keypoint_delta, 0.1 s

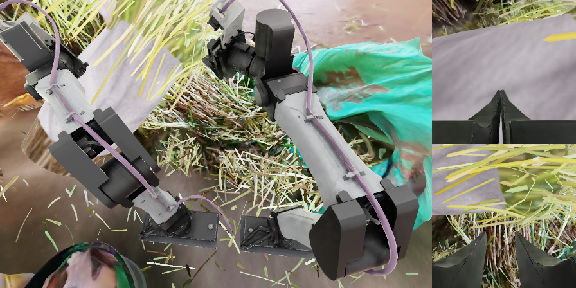R -33 400 445, -75 15 64, 63 -15 76, 31. L -405 459 494, -32 42 85, 81 -34 48, 0. Camera 842, -4 89 45, 100 4 0

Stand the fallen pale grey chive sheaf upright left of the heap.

R500500500503499504497500497 L502493498507497504506498505
